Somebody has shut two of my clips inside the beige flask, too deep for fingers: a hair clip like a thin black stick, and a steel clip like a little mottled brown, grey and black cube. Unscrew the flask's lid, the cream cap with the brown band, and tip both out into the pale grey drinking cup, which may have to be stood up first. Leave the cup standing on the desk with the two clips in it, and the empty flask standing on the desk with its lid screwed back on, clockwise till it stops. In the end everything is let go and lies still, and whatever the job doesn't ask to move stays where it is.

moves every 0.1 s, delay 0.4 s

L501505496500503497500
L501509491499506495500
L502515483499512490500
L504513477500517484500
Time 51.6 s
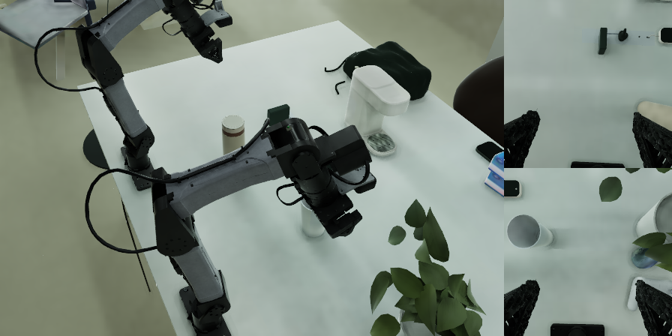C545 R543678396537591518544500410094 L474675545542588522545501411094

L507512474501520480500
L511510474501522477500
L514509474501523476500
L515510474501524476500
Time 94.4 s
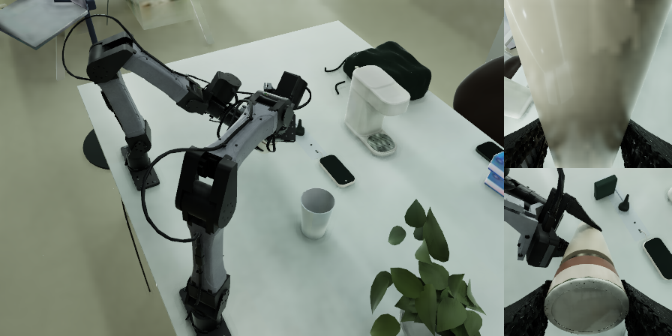C545 R513693478496577563600504502063 L513718496583545467446552434064

R499513509
R499513509
R499513509
R499515510
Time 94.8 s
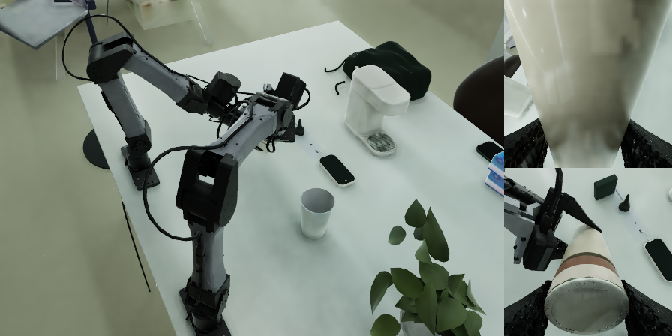C545 R513695480497577563600503502063 L513718497583545468446552433064

R498515509 L500498499
R498514507 L501498498
R498513507 L501497497
R498512507 L501496497
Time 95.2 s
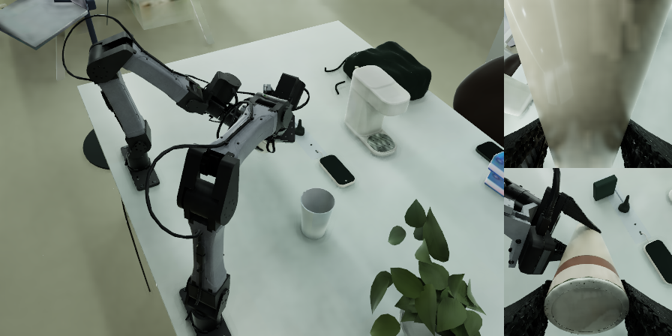C545 R514696481497577564600502502063 L513718498583545469447551433064

R498512506 L501496497
R498512506 L501496496
R498512506 L501496496
R498512506 L501496496
R498512506 L501496496
R500500500500500500490 L502495496500502498490
R500500500 L502494496500503497490
L502494496500503497490
L502494496500503497490
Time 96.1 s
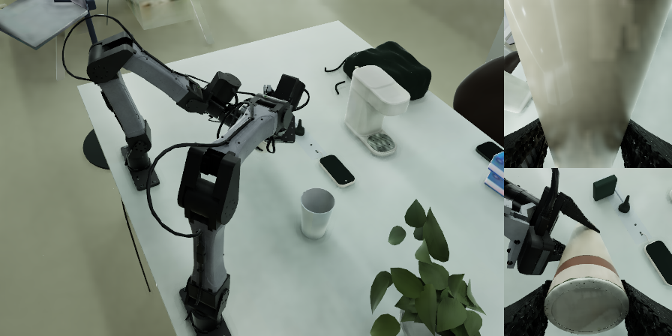C545 R514697481497577564600503502063 L513719498583547470447551432064

R500500500499514512490 L502494496500503497490
R500500500498527524490 L502494495500503497490
R500500500497539534490 L502494496500503498490
R500500500497545539490 L502494496499502498490
R500501500497548542490 L502494496499502498490
R500501500497550543490 L502495496499502498490
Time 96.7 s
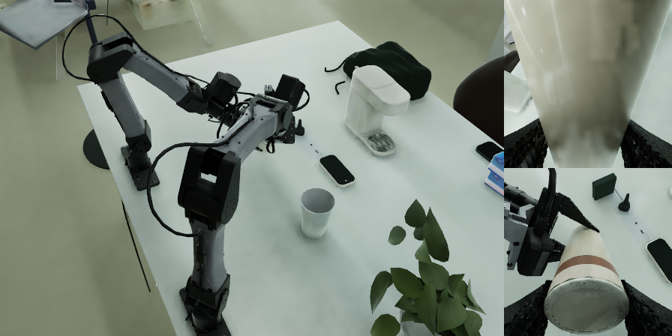C545 R514697481497577563599510493063 L513719498583547470447551433064

R501501501497550544490 L502495496
R501500501497551544490 L502494496
R502500501497544538490 L503494496
R502500501498537531490 L503494496
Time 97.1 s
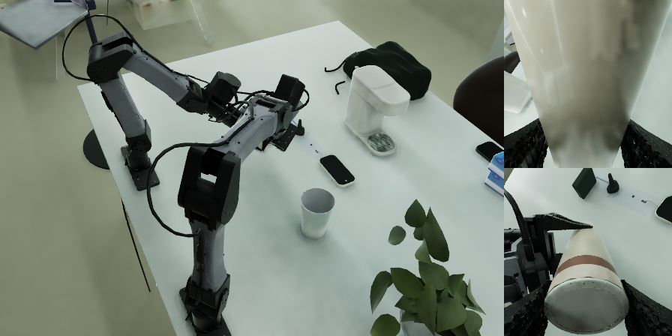C545 R514698481495577563577543453063 L513719498583547470447552433064

R503500501498530525490 L503494497
R503499502499527523490 L504493497
R503499502499525520490 L504493498
R504499502499523519490 L505492498500500497490
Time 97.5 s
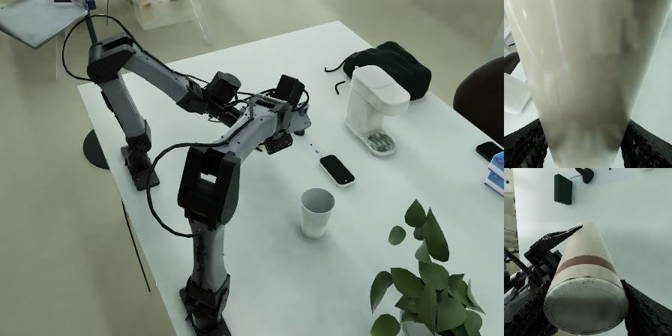C545 R514698480494578563534561428063 L512719498583547469446551434064

R504499502500518514490 L505492499500500497490
R504498502500514510490 L505492499500500496490
R504498502500512508490 L505492499500500496490
R504498502500511508490 L505492499500500496490
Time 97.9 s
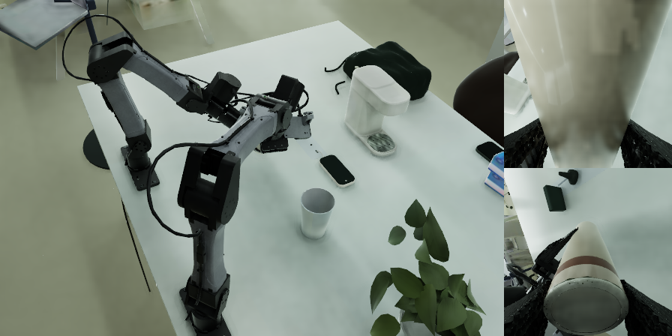C545 R513699480493578563510563423063 L512720497582547468445550434064

R504498502500511508490 L505491499500500496490
R504498502500511508490 L505492499500500496490
R504498502500511508490 L505492499500500496490
R504498502500511508490 L505491499500500496490
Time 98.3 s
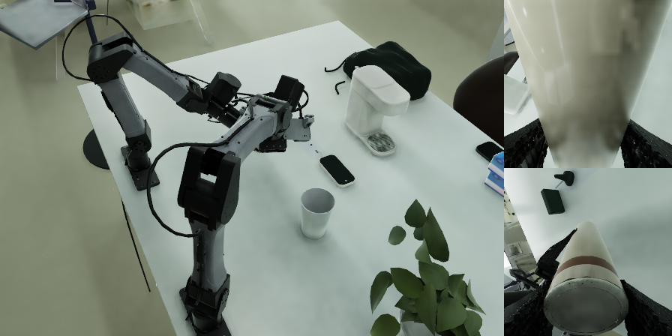C545 R513699479493578563507563423063 L512720497582548468445550434064

R504498502500511508527 L505492499500500496490
R504498502500511508527 L505491499500500496490
R504498502500510507523 L505492499500500496490
R503499500500505503500 L503497503
R502500499 L502501506501496501490
R502500499 L502503507501496502490
R502491491 L501503507501496502490
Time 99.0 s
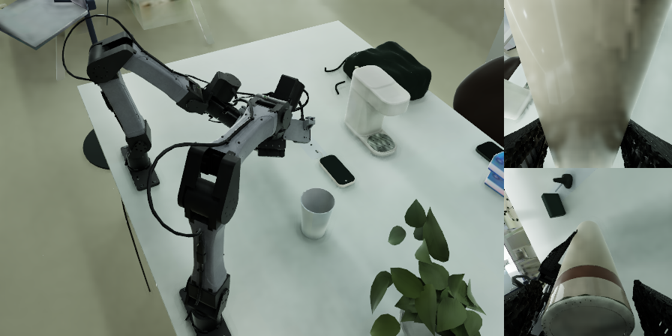C545 R514699480493577564497563423089 L513717495583544464445552435064

R502483483 L501503507501495502490
R506476472497500497500 L502503507501495502490
R509468461495501495500 L502503508501495502490
R509464460496500493500 L502503508501495502490
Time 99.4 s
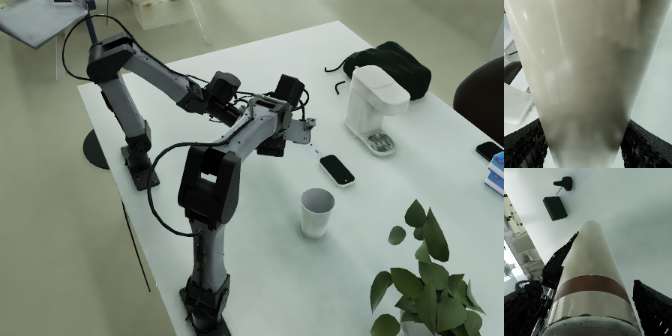C545 R514698481494576564494564423089 L513717495583543464445552435064

R513468455493501488500 L503504509497495502490
R518477452488501485500 L504505510493496502490
R516486458488501487500 L504506510493496503490
R520489456486502485500 L505511510486496504490
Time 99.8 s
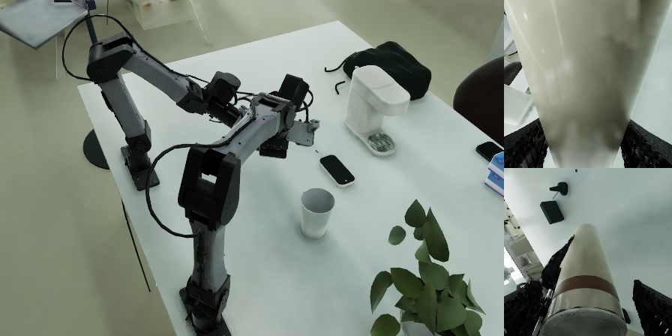C545 R517695476495578563491562422089 L513717495583543463444552435064

R522490452484503483500 L507516513480495506490
R518487457487502485500 L506517513482495506490
R522483454487502483500 L505516512480496506490
R523483452486503482500 L504515509478497506490
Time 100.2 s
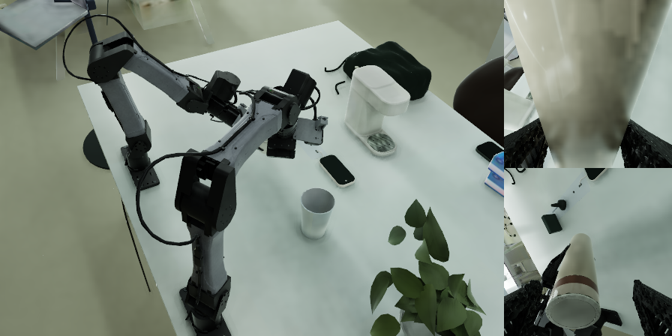C545 R522692468504582557494557418089 L514715494583538459444551435064

R519484457487502484500 L504515509480496506490
R511484466490500488500 L504517510478496507490
R504485474493499491500 L504517510475497506490
R501485479495498493500 L506518512472497506490
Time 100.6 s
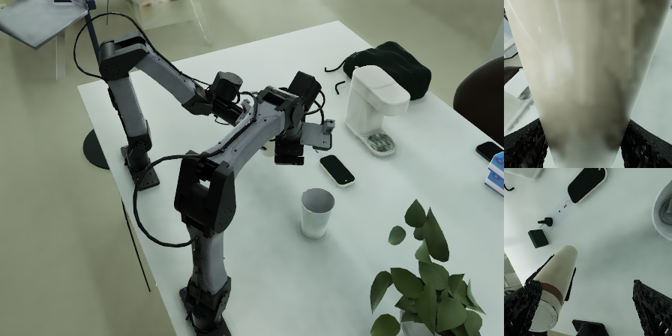C545 R529691459516587547496548412089 L516716496582530452444539427064

R500485480496498494500 L506519512470497507490
R499485481496498495500 L505521511475497506490
R499486481496499495500 L504520510480496504490
R499486481496499495500 L502521510485496504490
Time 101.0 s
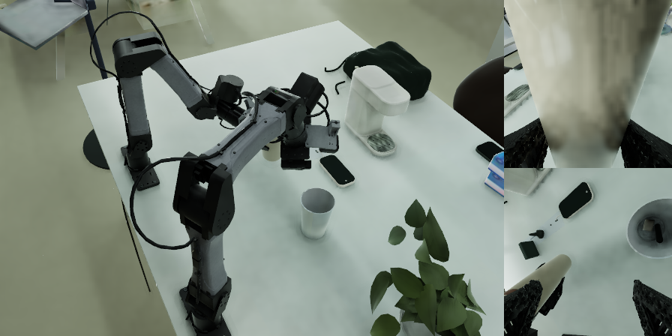C545 R532691455522588542498543410089 L518718497581521445442522422064

R499485482496499495500 L501517510490495505490
R499485482496499495500 L501518511493494505490
R498485482497499496500 L501520512495493506490
R498485482497499496500 L501526512495493508490
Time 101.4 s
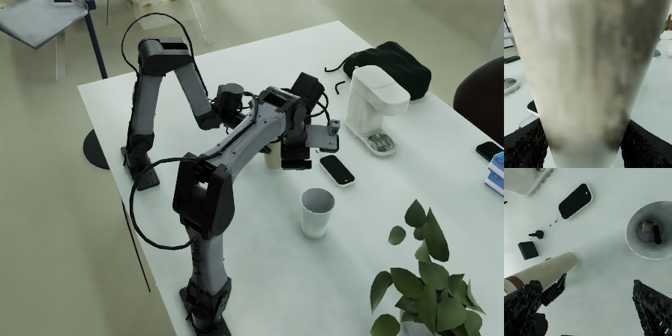C545 R532691455523588542498543410089 L520723497579510440439506421064

R498486482497498496500 L501529512496492509490
R498486482497498496500 L501529513496492509490
R498486483497498496500 L501530513496492509490
R498486483497498496500 L501528513496492510490
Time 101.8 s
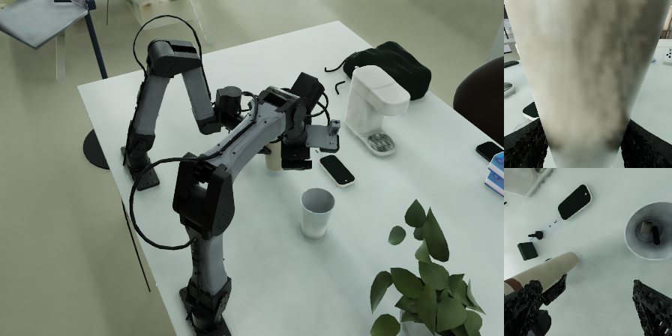C545 R532691455523588541498543410089 L520723496578506438438506422064

R498486483497498496500 L500525513496492510490
R498486483497498496500 L500521513496492509490
R498486483497498496500 L501521513496492509490
R498487485497499496500 L501522513496492510490
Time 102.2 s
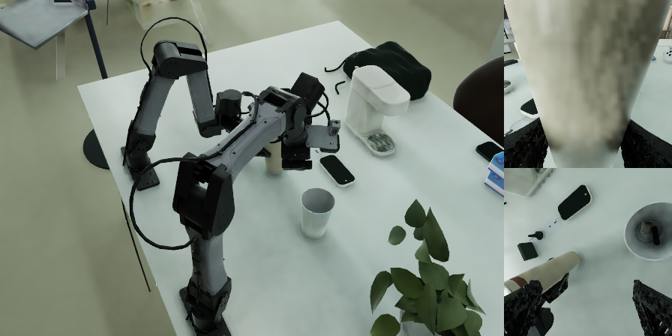C545 R532691455523588541498543410089 L520725496578506438438506422064

R498491489497499497500 L501523513496492511490
R499498493 L500524513496492511490
R499503496 L501524513495492511490
R499503497 L501524513496492511490
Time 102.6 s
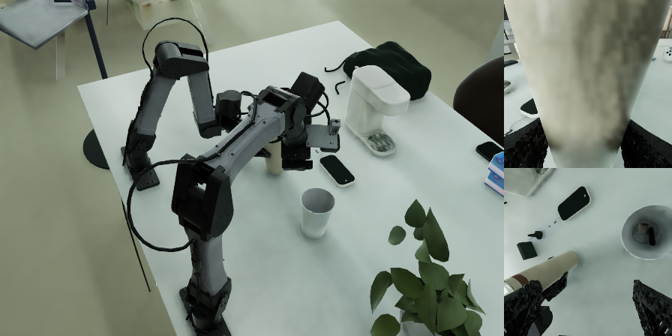C545 R532688452525588541500542409089 L520725496578505438438507422064

R500503498 L501523513496492511490
R500502498 L501524513496491511490
R500502499 L501524513496492511490
R500502499 L501524513496492511490
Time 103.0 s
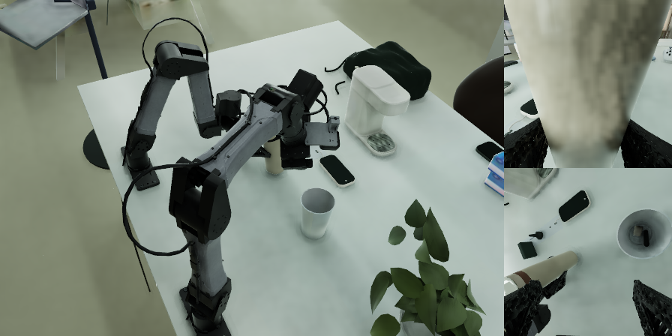C545 R532687451526588540501541409089 L520725496578505438438507422064

R500502499 L501524513496491511490
R500502499 L501523513496491511490
R500502499 L501524513496492511490
R500502499 L501524513496492511490
L501524513496491511490
L501524513496491511490
L501523513496492511490
L501524513496492511490
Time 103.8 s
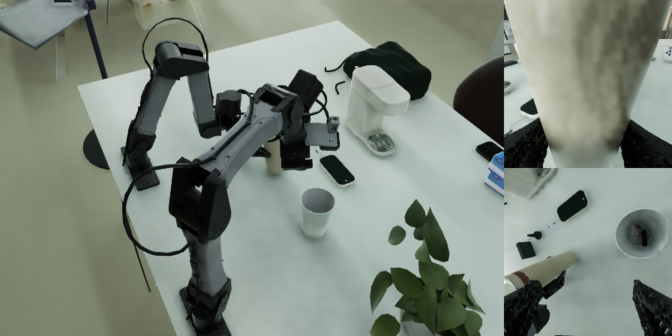C545 R532687450526588539501541409089 L519725496578505438438507422064

L501524513496491511490
L501524513496491511490
L501523513496491511490
L501524513496491511490
L501524513496492511490
L501526515494490513490
L501527517493488515490
L500529519492487517490
L501531521492486518490
L502530521493486517490
L502530520494487516490
L501529518494488515532
L501528517495488514532
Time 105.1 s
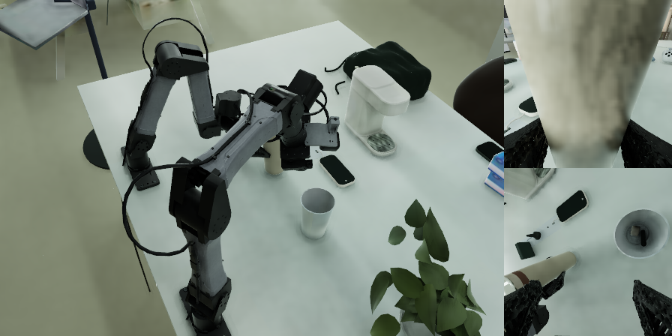C545 R532687450526588539501540408089 L519726497579506438438504421064

L501528517495488514526
L501530517495488515500
L501530517494488515500
L501530516494488516500
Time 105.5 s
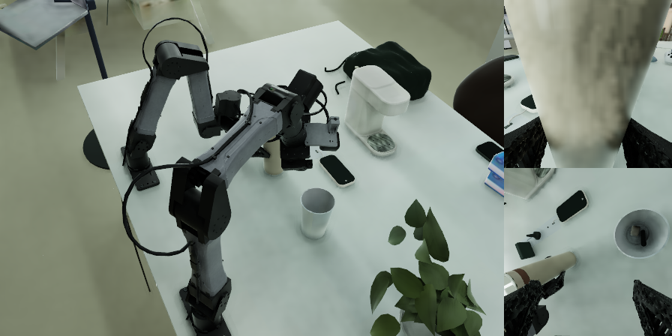C545 R532687450526588539501540408089 L519726497579506439439503421093

L496519516497491512500
L491509515499494508500
L483505521499494508500
L476507525498494510500
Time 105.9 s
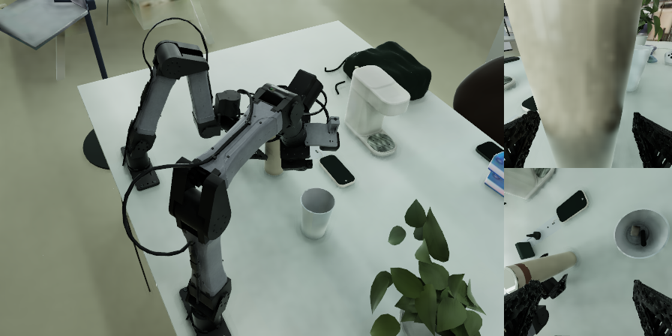C545 R532687450526588539501540408089 L519725497579505439439503421094

L480518521496494514500
L481524519494494517500
L482527516493494518500
L481526518492493518500
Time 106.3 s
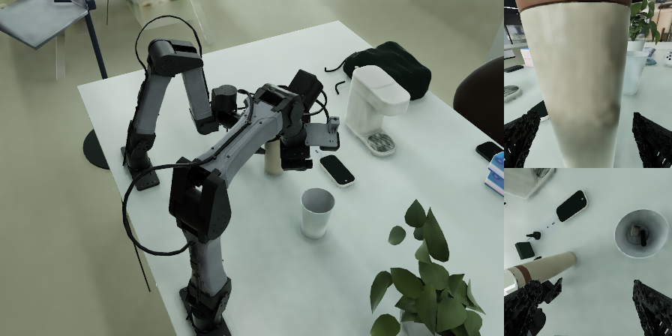C545 R532687450526588539501540408089 L516718501580502440440511421094

L486527516492493517500
L488527514492493517500
L489528513492493518500
L489527513492493517500
